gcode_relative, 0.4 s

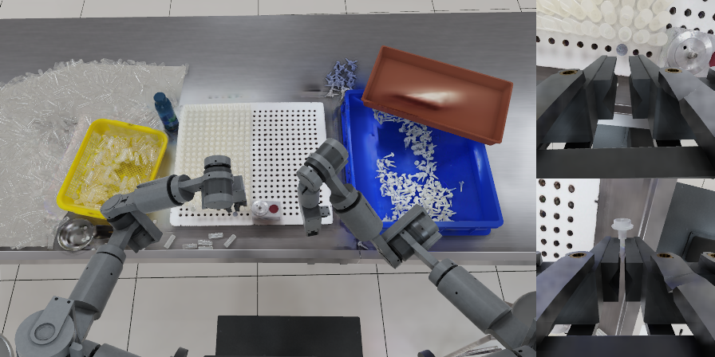R 374 -43 150, 2 -7 -100, -98 -19 -1, 4. L 436 178 139, 9 1 -100, 16 -99 1, 10. Camera 7 45 1271, 42 2 -91, 1 -100 -2

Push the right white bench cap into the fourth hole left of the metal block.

T1 G91 G1 X0.2 Y20.2 Z7.0 A-9.5 B-19.0 C26.0 S0.0
T2 G91 G1 X-15.4 Y-19.5 Z53.7 A-0.7 B2.9 C26.7 S17.1
